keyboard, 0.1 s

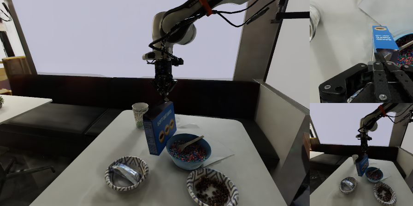R 38 250 642, 2 99 -17, 86 -10 -49, 2. Camera 466, -1 39 92, 100 2 0

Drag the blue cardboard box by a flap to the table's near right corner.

> d12 r17 s1 e6 x2
